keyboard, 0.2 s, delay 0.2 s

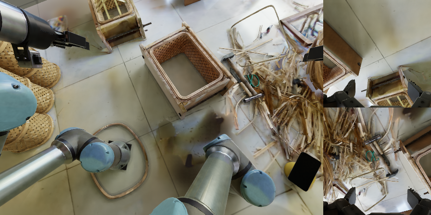R 407 335 230, 9 87 48, -99 3 14, 87. L -323 341 335, 8 88 47, -99 2 14, 88. Camera 759, -8 95 30, 100 9 0

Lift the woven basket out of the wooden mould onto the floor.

R> a11 f8 w13 k2 q2 L> d14 f8 w1 k2 q2
